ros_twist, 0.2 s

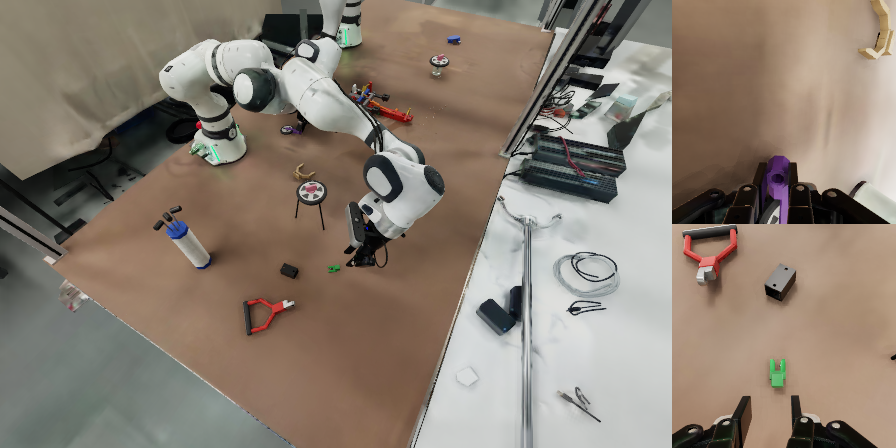R 673 -746 70, -41 -30 -86, -60 80 0, 37. L 192 -282 25, -8 -71 -70, 7 -71 70, 20. Camera 855 -1124 852, -29 49 -82, 87 49 -2

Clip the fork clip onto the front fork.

right_twist: {linear: {x: -0.033, y: -0.015, z: -0.053}, angular: {x: 0.03, y: -0.06, z: 0.00}}
right_gripper: {position: 0.038}
left_twist: {linear: {x: 0.000, y: 0.000, z: 0.000}, angular: {x: 0.00, y: 0.00, z: 0.00}}
left_gripper: {position: 0.000}
